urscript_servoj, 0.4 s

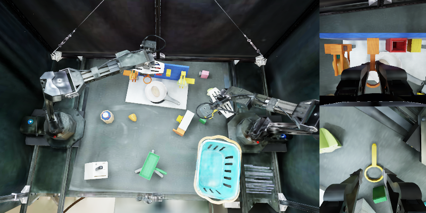R joints -36 -20 56 2 52 -67, 116 -307 61, 1 1 -100, -86 -52 -1, 33. L joints 27 24 -18 11 78 -60, 250 43 160, 22 -1 -97, -11 -99 -1, 9. Camera -192 -20 1043, 30 0 -95, 3 -100 1
servoj([-0.6335, -0.3466, 0.9782, 0.0269, 0.9045, -1.1750]) # right
rq_move(118) # right
servoj([0.4652, 0.4241, -0.3190, 0.1992, 1.3551, -1.0443]) # left
rq_move(218) # left

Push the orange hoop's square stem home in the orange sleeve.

servoj([-0.6259, -0.3387, 0.9841, 0.0194, 0.8997, -1.1658]) # right
rq_move(114) # right
servoj([0.4812, 0.4370, -0.3457, 0.2012, 1.3621, -1.0322]) # left
rq_move(255) # left
